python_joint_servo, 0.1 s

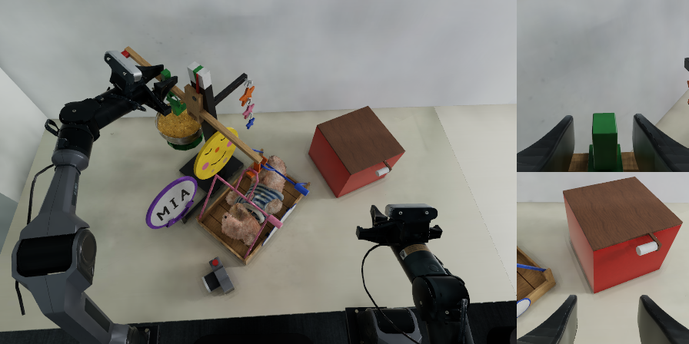R joints -1 32 -32 1 36 -1, 219 -304 278, 84 -6 -54, -6 -100 1, 40. L joints 3 106 -101 -81 45 97, 546 173 388, 73 -66 -17, -68 -71 -18, 38. Camera -3 4 895, 48 -5 -88, -7 -100 2
right.servo_j([-0.012, 0.557, -0.560, 0.017, 0.629, -0.015])
right.gripper.move(0.040)
left.servo_j([0.045, 1.859, -1.756, -1.419, 0.783, 1.692])
left.gripper.move(0.038)

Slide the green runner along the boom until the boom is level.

right.gripper.move(0.041)
left.servo_j([0.042, 1.855, -1.753, -1.408, 0.775, 1.677])
left.gripper.move(0.000)
